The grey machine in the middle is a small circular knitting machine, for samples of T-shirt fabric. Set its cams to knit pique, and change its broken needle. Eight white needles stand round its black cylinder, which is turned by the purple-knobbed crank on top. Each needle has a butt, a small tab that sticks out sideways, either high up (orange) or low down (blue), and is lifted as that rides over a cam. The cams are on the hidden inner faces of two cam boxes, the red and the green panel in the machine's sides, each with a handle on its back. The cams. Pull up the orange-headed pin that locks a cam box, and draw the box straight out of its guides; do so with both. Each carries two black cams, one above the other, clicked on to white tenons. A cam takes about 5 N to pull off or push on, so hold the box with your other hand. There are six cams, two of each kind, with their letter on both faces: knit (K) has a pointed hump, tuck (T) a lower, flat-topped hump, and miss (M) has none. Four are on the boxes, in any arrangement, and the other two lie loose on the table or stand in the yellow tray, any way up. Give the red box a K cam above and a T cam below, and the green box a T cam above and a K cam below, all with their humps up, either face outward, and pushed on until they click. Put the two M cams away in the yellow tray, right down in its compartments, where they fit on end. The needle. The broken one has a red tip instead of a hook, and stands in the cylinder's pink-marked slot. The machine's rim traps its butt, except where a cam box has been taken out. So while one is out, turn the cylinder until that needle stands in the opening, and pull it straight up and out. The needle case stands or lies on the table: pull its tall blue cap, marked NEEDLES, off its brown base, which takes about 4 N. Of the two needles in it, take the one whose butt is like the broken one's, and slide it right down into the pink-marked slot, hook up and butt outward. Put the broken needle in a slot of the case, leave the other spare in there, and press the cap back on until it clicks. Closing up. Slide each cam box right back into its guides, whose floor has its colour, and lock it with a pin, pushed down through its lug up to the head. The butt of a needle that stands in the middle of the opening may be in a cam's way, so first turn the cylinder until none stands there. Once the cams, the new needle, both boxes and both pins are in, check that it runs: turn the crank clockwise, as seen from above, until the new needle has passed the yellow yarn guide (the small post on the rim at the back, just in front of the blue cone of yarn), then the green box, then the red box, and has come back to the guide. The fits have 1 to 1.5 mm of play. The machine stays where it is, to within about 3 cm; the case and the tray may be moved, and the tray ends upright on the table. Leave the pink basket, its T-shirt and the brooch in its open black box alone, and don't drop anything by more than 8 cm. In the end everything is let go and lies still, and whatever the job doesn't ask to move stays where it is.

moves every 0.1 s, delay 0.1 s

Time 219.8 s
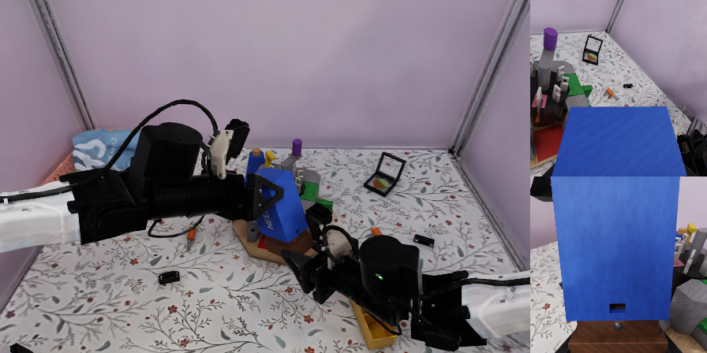C540 R510621347433521571573500569052 L500599356579538548561456434071

R499493501501500502490 L502512498
R499492501502500503490 L502512498498500502490
R498490501502500503490 L502514496498501503490
R498489500502499504490 L502517495497501504490
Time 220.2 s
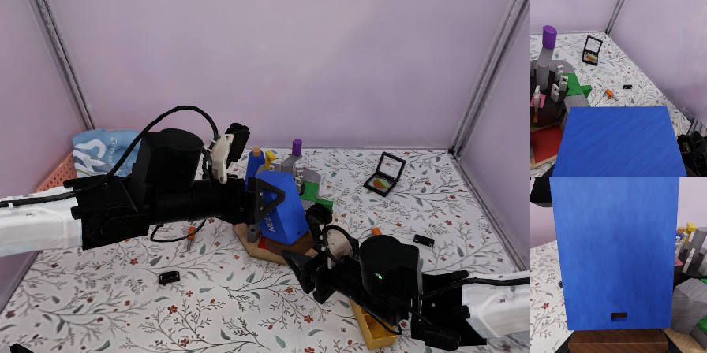C540 R510621347433521571573500568052 L500599356579537549561456434071

R498488500502499504490 L502519494497501504490
R497487500502499504490 L502522493496502505490
R497487499502499504490 L502522493496502505490
R497486499502499505490 L501520494495502505490
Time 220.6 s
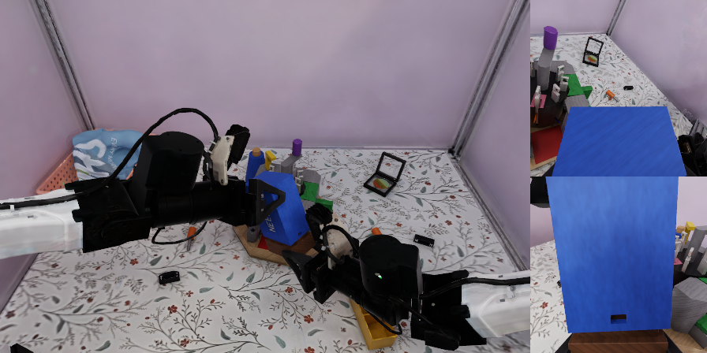C540 R511622347433522571573500568052 L500600356579536550562456434071

R496486499503499505490 L501520494495502505490
R496485499503499505490 L501519494495502505490
R496485499503499505490 L501519494495502505490
R497486500503499505490 L501519494495502505490
R497486500503499505490 L501519495495502505490
R498488500502500504490 L501517496496502505490
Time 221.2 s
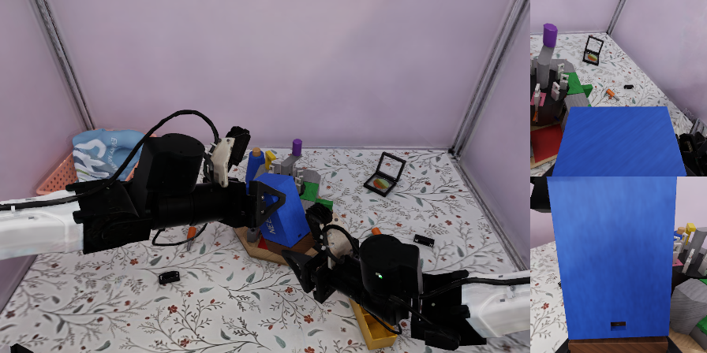C540 R510621347433521571573500569052 L500601355579537550562456435071

R498490500501500504490 L500516497497502505490
R498490500501500504490 L501516497497502505490
R499490501501501504490 L500516497497502504490
R499490501501500504528 L500515497497502504490
R499490501501501504528 L500515497497502504490
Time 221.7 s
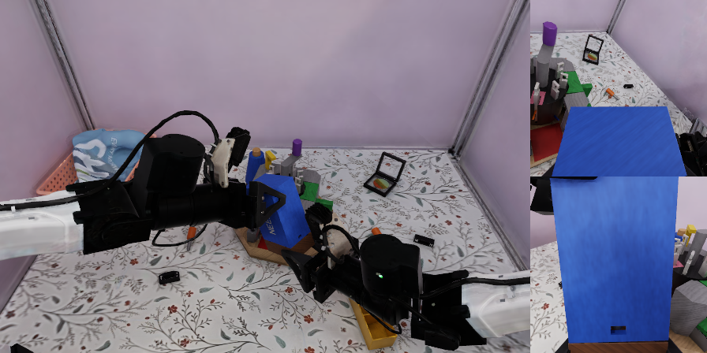C540 R510621347433521571572500569052 L500601355579537550562456435071

R499494501501500502527 L500510499498501503490
R501521499496500492500 L500483507504498495490
R507548498492502483500 L502454511510497488490
R513558495490503478500 L503447512511497485490
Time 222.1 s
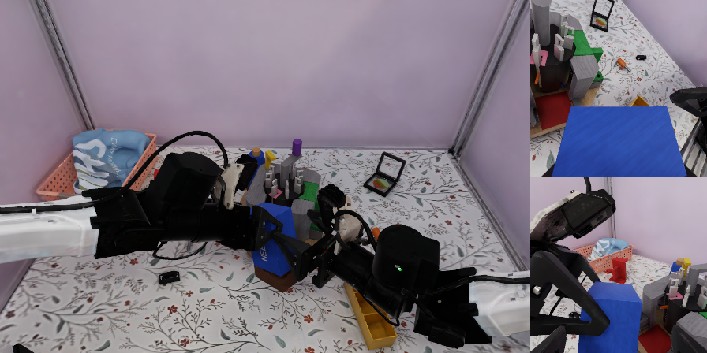C540 R509608347430504572572506569079 L499615352574553543566458438071

R522557486490503477500 L504446512511497485490
R531556477490503477500 L504446512511497485490
R533552469491500479500 L504446512512496485490
R532550468492499480500 L503446513512496485490
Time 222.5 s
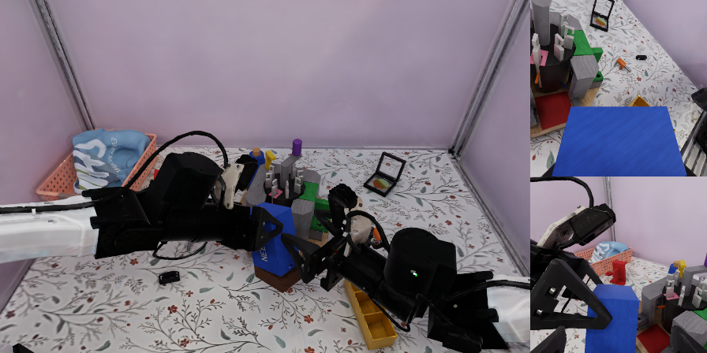C540 R513604343431502572572508569079 L499615352574553543566458438071

R522558479491499478500 L491450523514490487490
R513566490491501476500 L480454532515484489490
R507575499490502473500 L462462541516478492490
R504579500490502472500 L445472549516472495490
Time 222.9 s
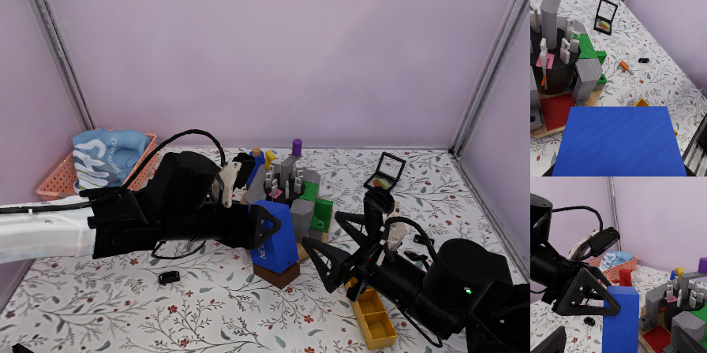C540 R519598336430497571570511570079 L496614355571552549570460441071

R504578499491501472500 L434479550516469498490
R503576499491501472500 L431481548516469499490
R504570499492500474500 L430481542516469500490
R505551499493500479500 L428482539516470501490
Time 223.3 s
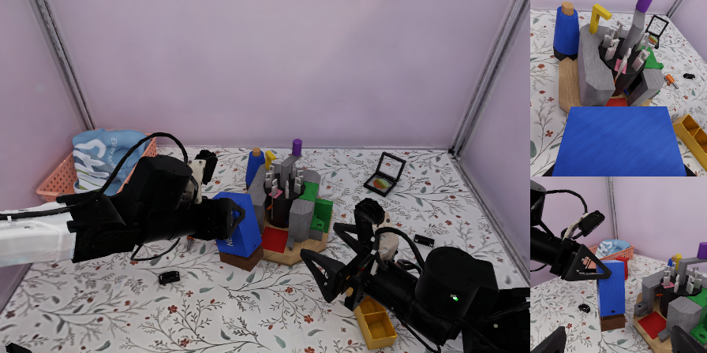C540 R519609336430508571572506570079 L476620366551554567586469459071

R505534499495500485500 L426484534517469503490
R504523499496500489500 L425485530517469504490
R503517499497500492500 L423486525517469505490
R502513500498500494500 L422485522517469506490
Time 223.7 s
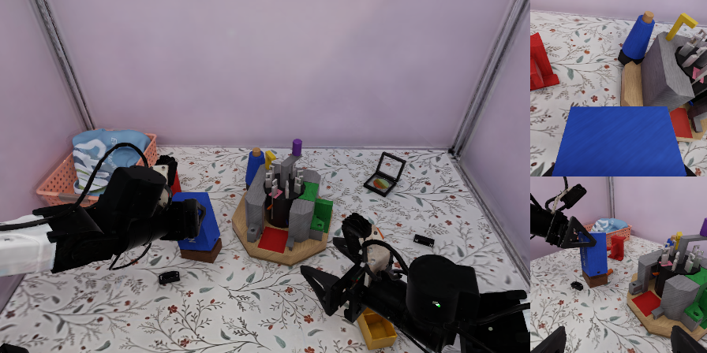C540 R520615336431517571572502569079 L454627371527556579596480481071

R502508500499500496500 L421484518517469506490
R501504500 L421484514517469507490
L421485508516469508490
L420486503516469510490
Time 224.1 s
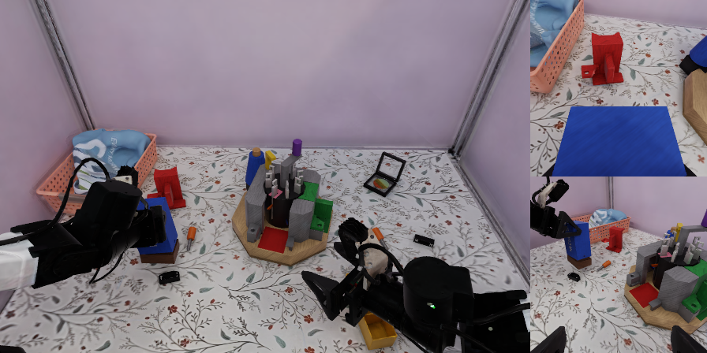C540 R520618336432521571572500569079 L432633372500554584599492506071

L426484500517470508490
R499498500 L431482499518472506490
R499498500 L450488501516479504490
R499498500 L467494504514485503490
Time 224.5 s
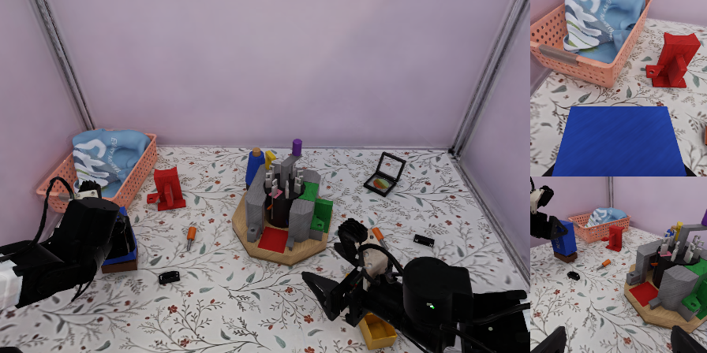C540 R520618336432521571572500569079 L415637369478551584597499525071

R499498500 L482495506513490502490
R499498500 L486497506510492502490
R499498500 L487500505507493503490
R499498500 L489498505506494503490
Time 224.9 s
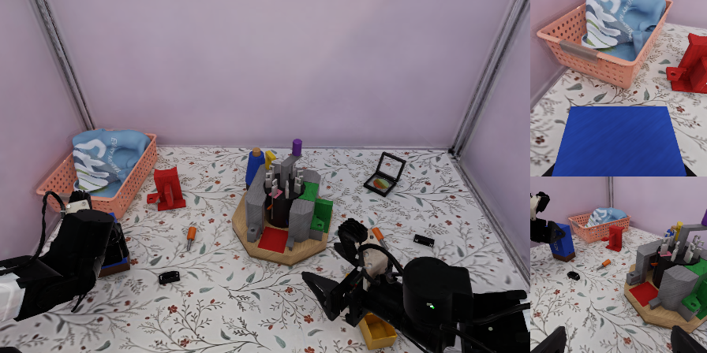C540 R520618336432521571572500569079 L411640369473546584595499531071

R499498500 L489498503505495502490
R500498500 L489497502504495502490
R500498500 L490497501503495502490
L490497501503495502490
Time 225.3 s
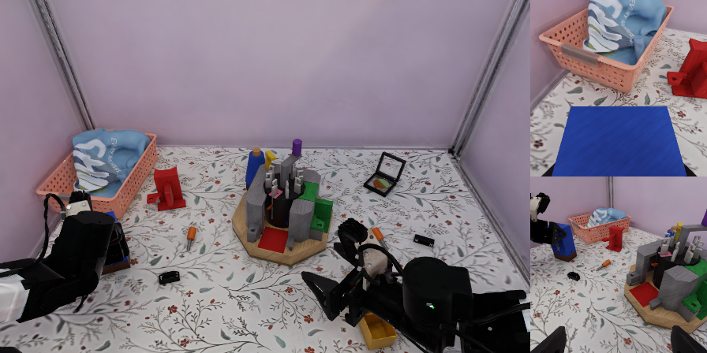C540 R520617336432520571572500569079 L410641370472544585595499532071

L490497501503495502490
L490497501503495502490
L490497500502496502490
L491497500502496502490
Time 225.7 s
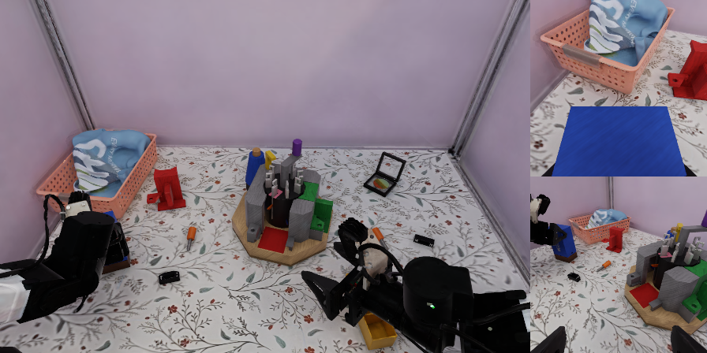C540 R520617336432520571572500569079 L410641370471543585594498533071

L493497500501497502490
L496497500
L498497500
L500497500
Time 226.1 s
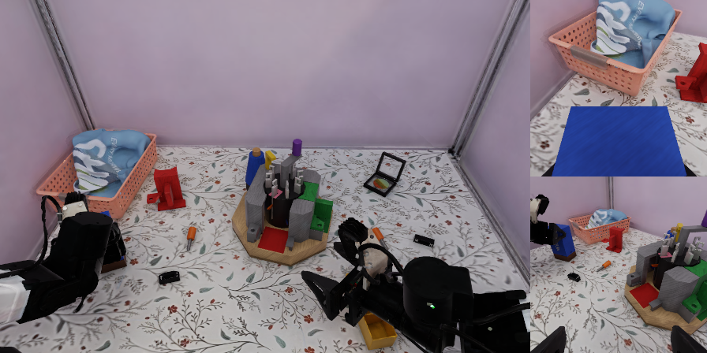C540 R520617336432520571572500569079 L408641370468542585593500536071

L501497501
L501497501
L501497501
L501497501
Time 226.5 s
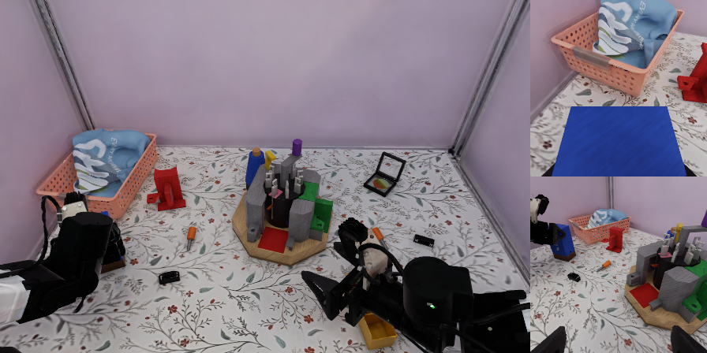C540 R520617336432520571572500569079 L407641370467542585593500536071

L502497501
L501498501
L501497501
L501497501
L501498501
L501498501
L502498501
L502498501
L501498501
R497509504499492490460 L501498501501500499520
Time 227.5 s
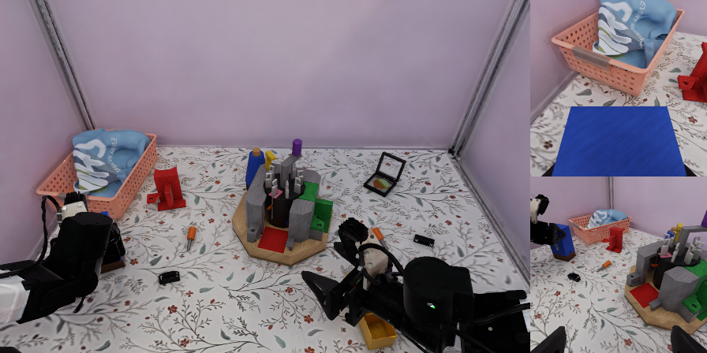C540 R520617336432520571572500569079 L407641370467542585593501536071

R493518507497484480460 L502498501501500499520
R491526510496476470468 L497500481497496502519
R487526509495471466491 L492502462493492504500
R490515520493469470495 L506491463497497501500
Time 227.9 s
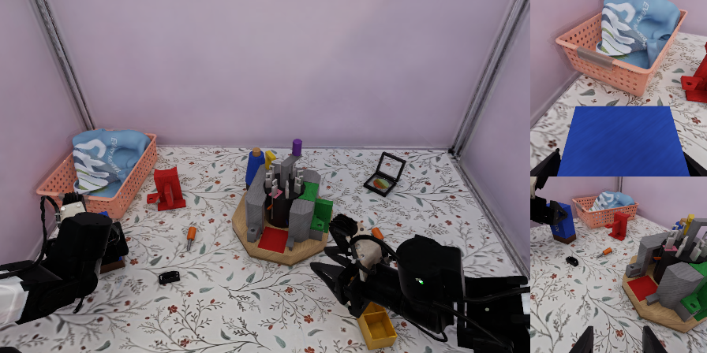C540 R519621341429535561562489578032 L407640366465542584593503537090

R498508532490469475500 L519481472502502497500
R515493543490472484500 L515486485502502497500
R524483543491473492500 L505495492
R529490545493476498500 L497503495498497500500
